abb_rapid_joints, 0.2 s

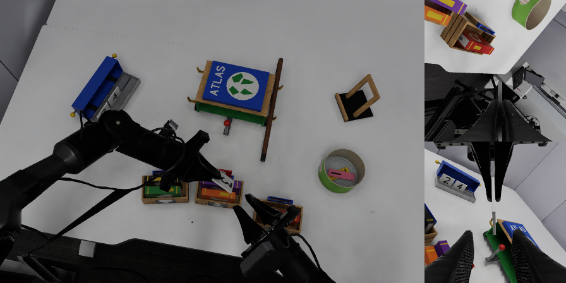R joints 51 74 -7 5 -57 -43, 209 -69 212, 67 74 -9, 60 -47 64, 30. L joints -26 92 -62 -64 57 -26, 256 3 223, -3 -82 -57, 60 -47 65, 2. Camera 30 -37 944, 38 7 -92, 19 -98 0
T_ROB_R: MoveAbsJ [51.0,74.4,-7.4,4.7,-57.5,-43.3], vmax, fine, tool0;
T_ROB_R: g_MoveTo 29.5;
T_ROB_L: MoveAbsJ [-25.7,91.6,-61.5,-64.3,56.5,-25.9], vmax, fine, tool0;
T_ROB_L: g_MoveTo 2.4;

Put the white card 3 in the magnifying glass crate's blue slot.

T_ROB_L: MoveAbsJ [-25.8,91.5,-60.9,-64.6,56.8,-25.8], vmax, fine, tool0;
T_ROB_L: g_MoveTo 0.0;
